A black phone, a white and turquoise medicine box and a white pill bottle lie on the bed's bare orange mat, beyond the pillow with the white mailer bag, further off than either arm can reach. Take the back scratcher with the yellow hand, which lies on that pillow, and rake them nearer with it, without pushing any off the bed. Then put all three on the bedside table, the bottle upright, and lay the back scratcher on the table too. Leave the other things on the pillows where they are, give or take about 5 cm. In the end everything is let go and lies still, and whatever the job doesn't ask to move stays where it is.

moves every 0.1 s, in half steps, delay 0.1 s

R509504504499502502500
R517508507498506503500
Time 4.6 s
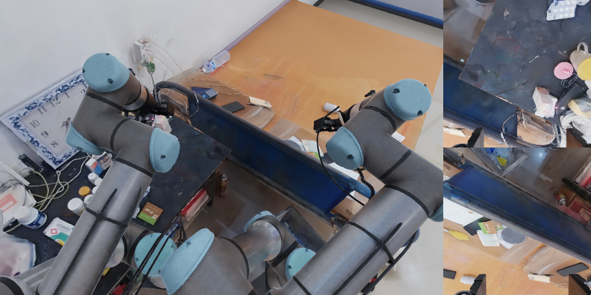C556 R585652367502589546401497511087 L447650381505589546400500509088

R544518517496514509500
R567528527493524512500
R602542540490536520500
R631556551488546526500
R658572561485556531500
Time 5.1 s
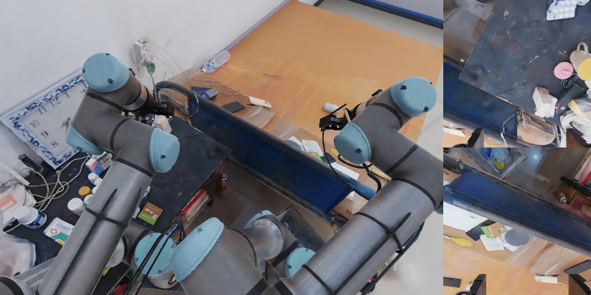C556 R592655370501590543402492520087 L447650381505589546400500509088

R679584566483562537500
R691596567482568539500
R698604568481570540500
R699614563479572542500
R700620559479574542500
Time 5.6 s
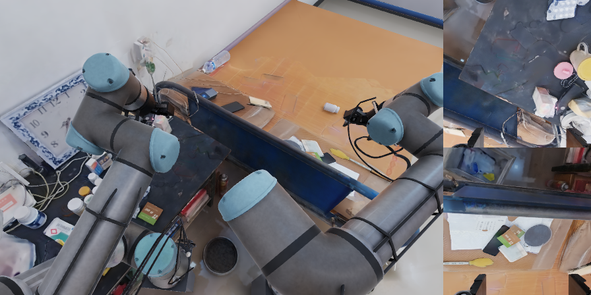C556 R618668380496594535417478551087 L447650381505589546400500509088

R698626555479574542500
R697632552478574543500
R695638545478574543500
R693642541478574543500
R687648535478576543500
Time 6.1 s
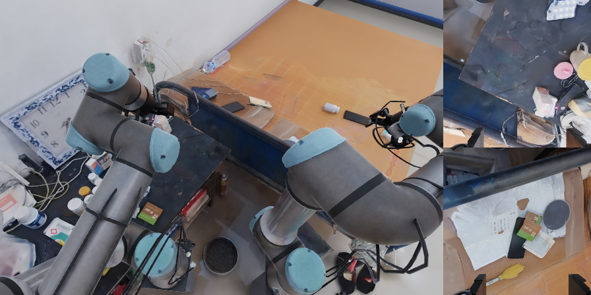C556 R648686389487595528448470580087 L447650381505589546400500509088

R682652532478576543500
R680658525478576543500
R677662522478574543500
R673668515478574543500
R669672512479574542500
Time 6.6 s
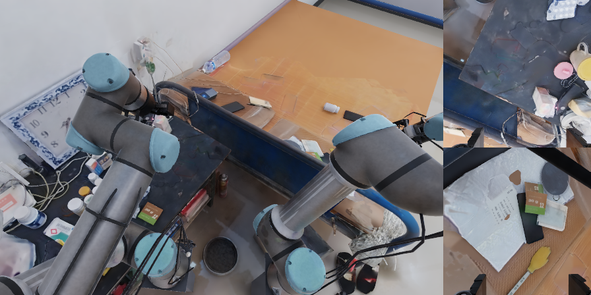C556 R675709394475594524490473596087 L447650381505589546400500509088

R664676506479574542500
R662680502479572542500
R653676498481570540500
R645672494481566540500
R625652492484558535500
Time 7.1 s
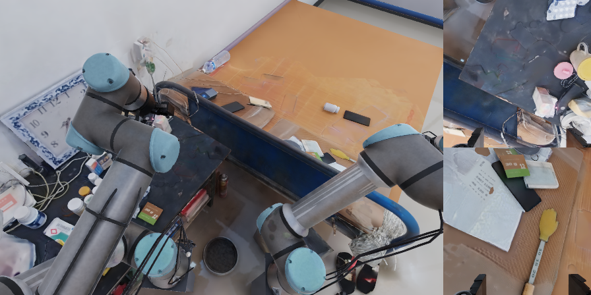C556 R700735395465590526532486594087 L447650381505589546400500509088

R608634492485552531500
R582604493489540522500
R561578495493530517500
R540550497495518511500
R524530498497512508500
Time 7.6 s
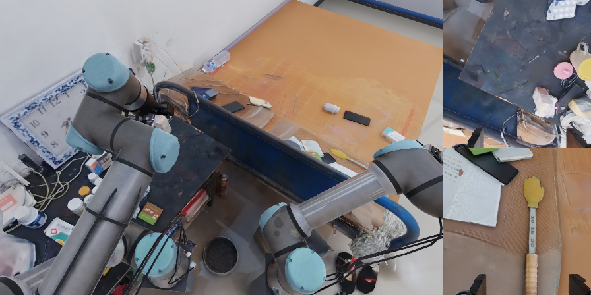C556 R714753394459586529554498584087 L447650381505589546400500509088

R513516499498506503500
R506508499
R503504500
hold
hold
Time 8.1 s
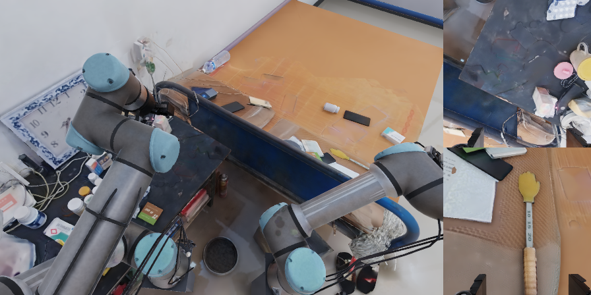C556 R717756394458586530558500581087 L447650381505589546400500509088

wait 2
R499508502498500499495
R495516506496500499495
R488540516488498499478
R481564526482498497478
R472594539472496494460
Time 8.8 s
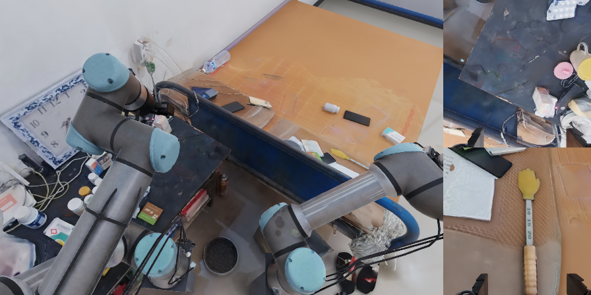C556 R717758394458587528558502581083 L447650381505589546400500509088

R466620547464496491462
R463628544464496491471
R465628538464496491478
R470610528475498494488
R479590519481498496500
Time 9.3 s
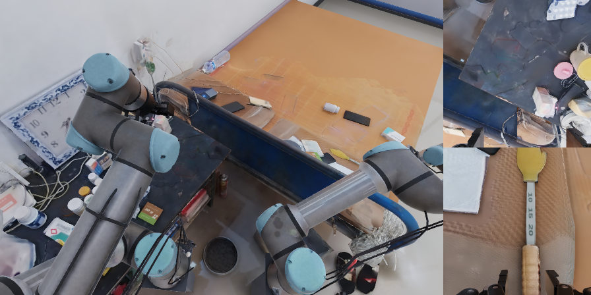C556 R713775400461591512557513581044 L447650381505589546400500509088

R483568513490500497500
R489552509
R491534509497500500460
R492522507500500500460
R492512504500500500460
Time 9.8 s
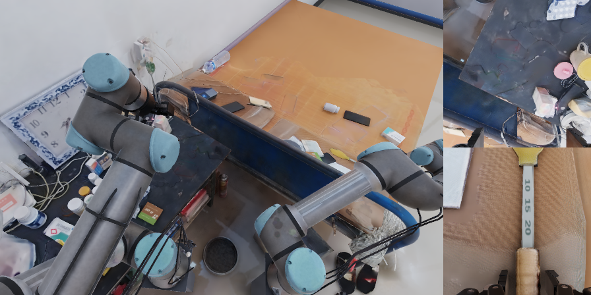C556 R711785402463593507557517580044 L447650381505589546400500509088

R494508505
R494506505500498500466
R493506502500498500475
R493502502499498502475
R493502502499498502475
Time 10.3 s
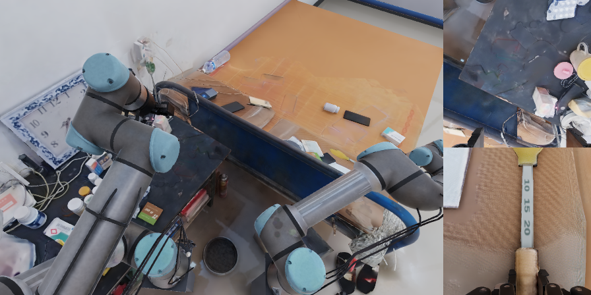C556 R711786402463593507557517580025 L447650381505589546400500509088

R493502502
R493504502
R493504502
R493504502
R493504502
R493504502
R493504502
R487502508504502505490
R480500510507504510490
R458496527518508523490
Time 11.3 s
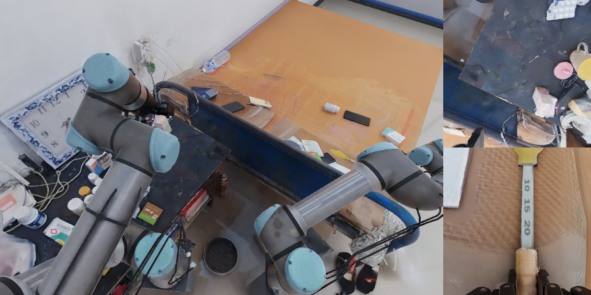C556 R711786402463593507557517580025 L447650381505589546400500509088

R438492541528514536490
R408490562543520553490
R383490578554526569490
R372490587561530576490
R368488592563534580490
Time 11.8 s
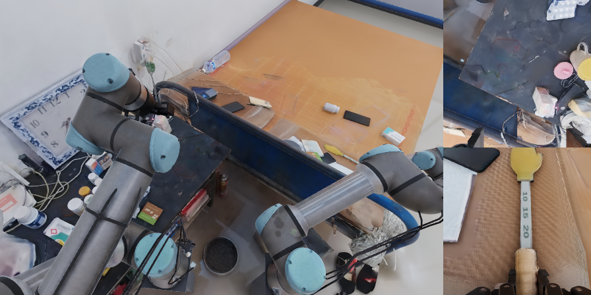C556 R701784409446581525560516578026 L447650381505589546400500509088

R383482583554530572490
R398474572547526561490
R420448558531518542490
R437422546521512525490
R453388540512500507490
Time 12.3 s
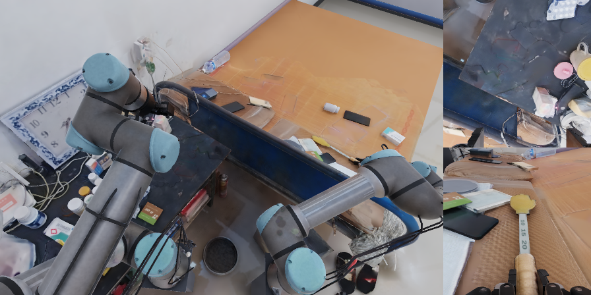C556 R684781421429548551565517574025 L447650381505589546400500509088

R462356542510492493490
R481344543511476471490
R496342546514464453490
R513338549518448434490
R529334556523436418490
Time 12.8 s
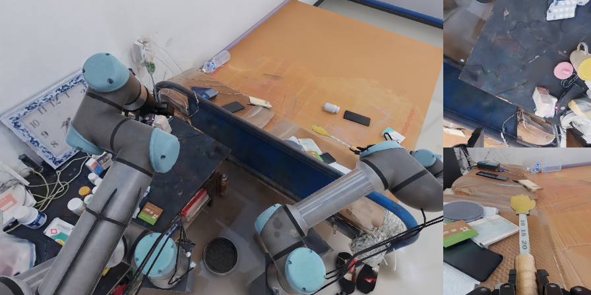C556 R680762427429550550561508579025 L447650381505589546400500509088

R538334560527426406490
R543336563527420398490
R547344564529416392490
R549352565529414392490
R549362565530414391490
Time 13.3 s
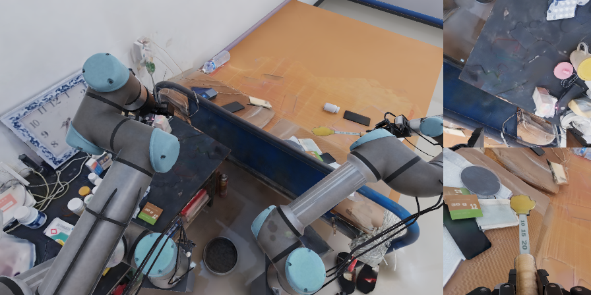C556 R686739435444576533523475594025 L447650381505589546400500509088

R548370567530414391490
R548382567530414391490
R546390566529414390490
R543400566529414390490
R542408565529416390490
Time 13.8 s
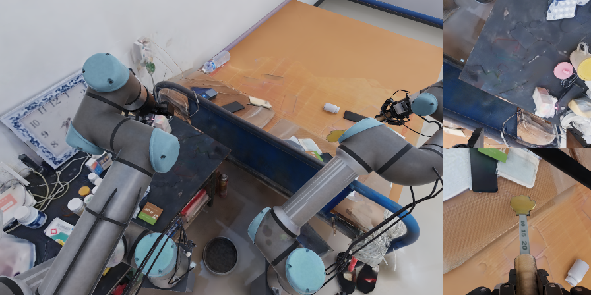C556 R694721445480593530462465586025 L447650381505589546400500509088

R538418563528418394490
R536426559527422398490
R529438551523430410490
R524448545521440421490
R517460535515454439490
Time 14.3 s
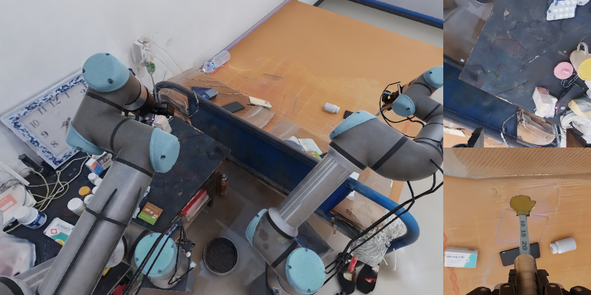C556 R700710454516589543418487556025 L447650381505589546400500509088

R511470525511466454490
R505480516507478470490
R500488510505486484490
R498492506501492491490
R496494502501496496490
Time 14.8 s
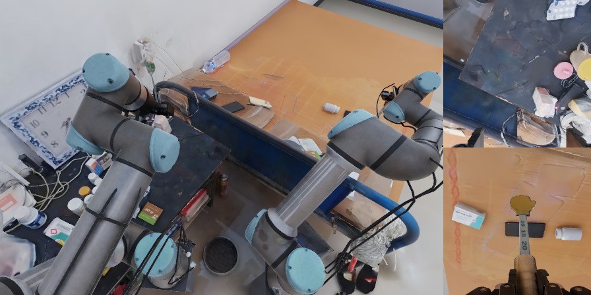C556 R703706458527581551409505541025 L447650381505589546400500509088

R496496502
R496496502
R496496502
R496498502
hold
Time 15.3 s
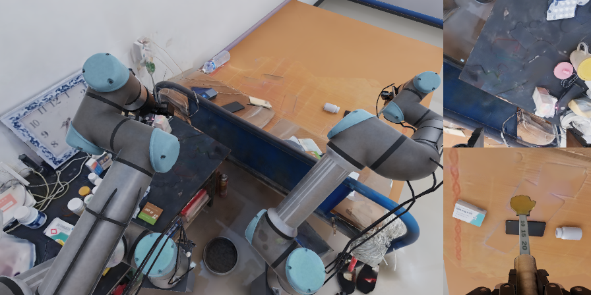C556 R702706458528581552408506540025 L447650381505589546400500509088

hold
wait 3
R498502506
R495504511503500500490
R485510531506498499490
R475516548510498497490
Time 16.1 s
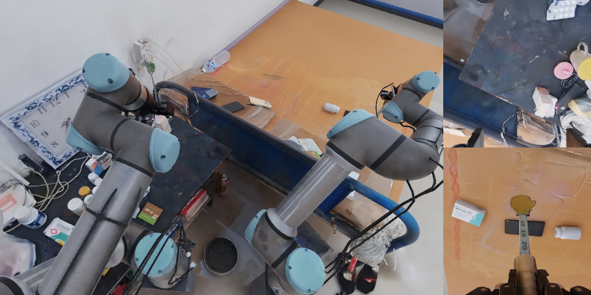C556 R702705459528581552408506540025 L447650381505589546400500509088

R459526577514496495490
R447532600518496493490
R435540623521496491490
R426546639525496489490
R420552650528494488490
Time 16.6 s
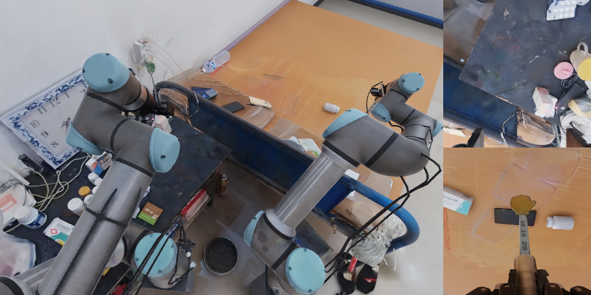C556 R697708468529577557408506539025 L447650381505589546400500509088

R418556656529494487490
R416560659529494487490
R415562661529494487490
R422562658528494488490
R428562653527496490490
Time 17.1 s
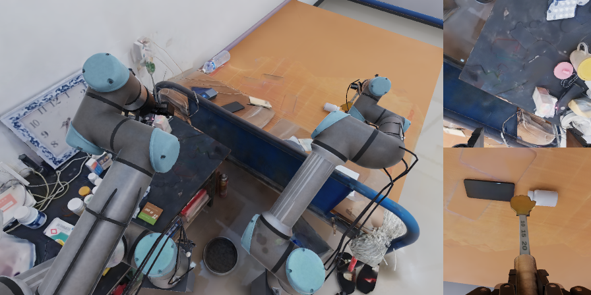C556 R683717494532564570407506537025 L447650381505589546400500509088

R455556640520496493490
R480550629516498495490
R496558596510498497490
R505570568
R503580537
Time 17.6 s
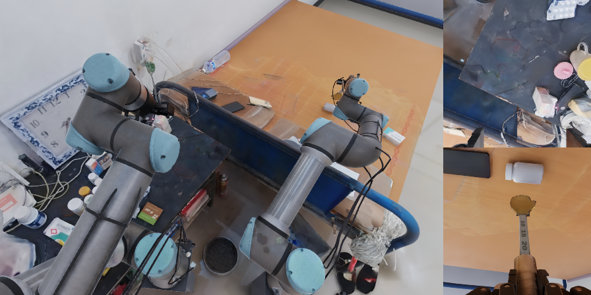C556 R677725514533555577407506536025 L447650381505589546400500509088

R499586514
R491572486497500500490
R481554461494500501490
R477530451486500505490
R474504444481500509490
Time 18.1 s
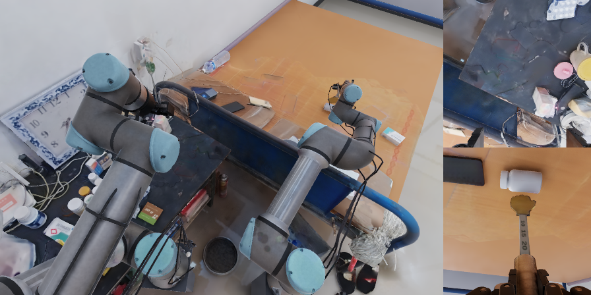C556 R677736516533556576407506536025 L447650381505589546400500509088

R477486443475500511490
R478480445471500513490
R480478446469500515490
R480478446468500514490
R481480449468500514490
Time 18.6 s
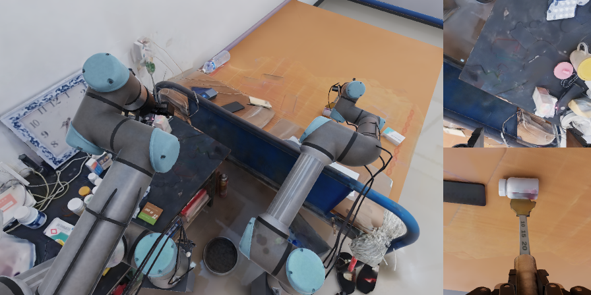C556 R673735508529566569406505535025 L447650381505589546400500509088

R481482449467500515490
R479484450467500515490
R479486450467500515490
R477490446473500513490
R476490445479500509490
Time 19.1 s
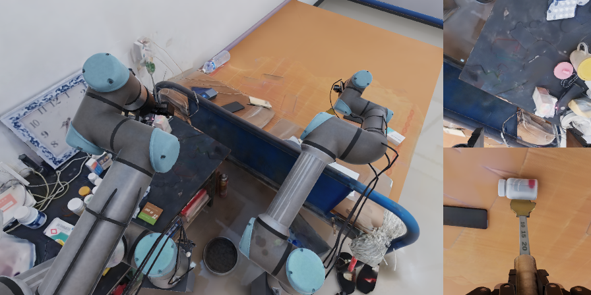C556 R670733500523579556406504534025 L447650381505589546400500509088

R474492441486500505490
R473498436492500504490
R476500441
R479500447
R486500462
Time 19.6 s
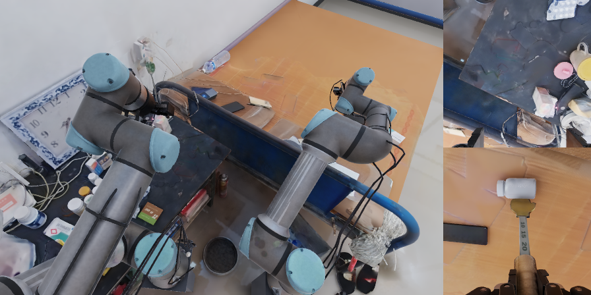C556 R666732492521584550406503534025 L447650381505589546400500509088

R490500476
R495498486
R500498493
hold
hold
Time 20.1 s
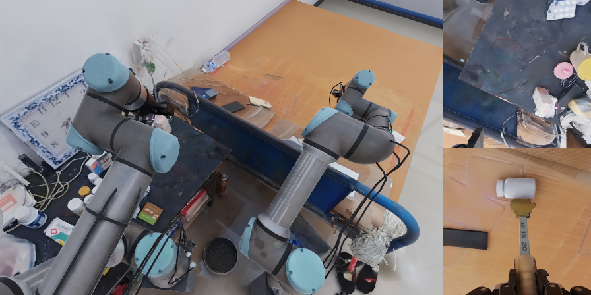C556 R664731488521584550406503534025 L447650381505589546400500509088

hold
hold
hold
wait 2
R499504502
R497504500
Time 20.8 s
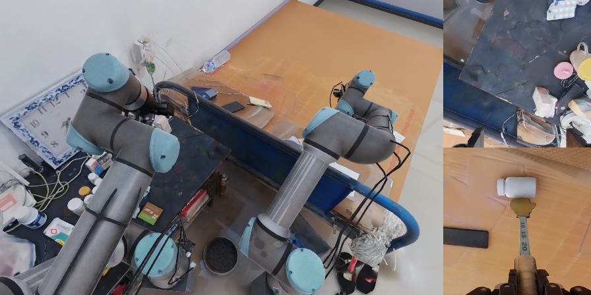C556 R664731488521584550406503534025 L447650381505589546400500509088

R497504500
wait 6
R502490501
R502480504
R507454510
R510426517
R527414514502502497490
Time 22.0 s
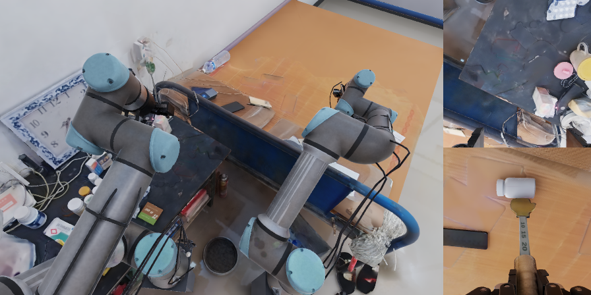C556 R664730488520584550406503534025 L447650381505589546400500509088

R540410509504504495490
R570432492509508491490
R596454474513514489490
R627478454517518487490
R650496441521522485490
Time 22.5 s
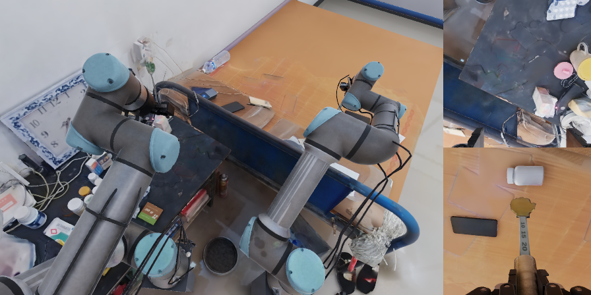C556 R671720488524582552407504537025 L447650381505589546400500509088

R664510431522524484490
R673518426523526482490
R677528424523526482490
R679530425524526480490
R679534425524526480490
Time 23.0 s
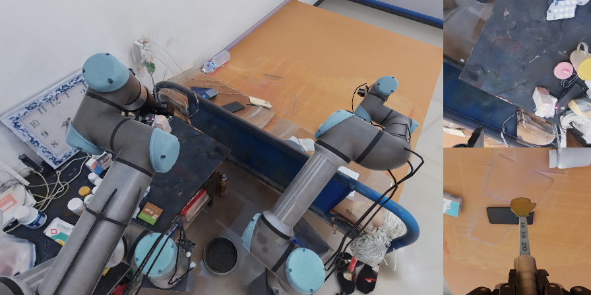C556 R695721479538573557413507548025 L447650381505589546400500509088

R679536428524526480490
R678538429524526480490
R678536432524526480490
R679538435524526480490
R678540436524526480490
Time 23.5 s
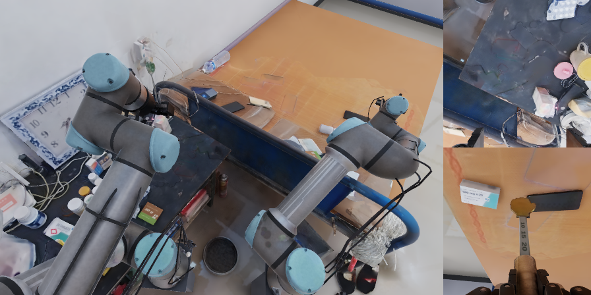C556 R722727469552561559421509561025 L447650381505589546400500509088

R669538452523524482490
R658538467521522485490
R632538492515516489490
R609540513510510493490
R569550513505506496490
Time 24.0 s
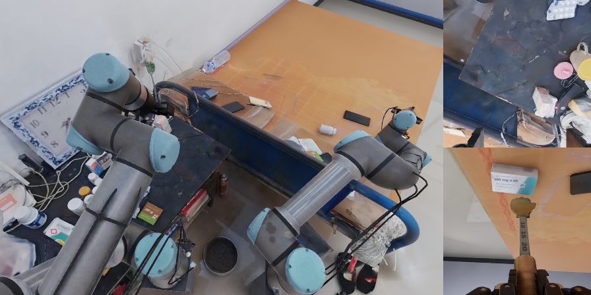C556 R746733463564550559429508570025 L447650381505589546400500509088

R536562504
R501550481499496502490
R478534459496490505490
R468512442491480509490
R465490432489470512490
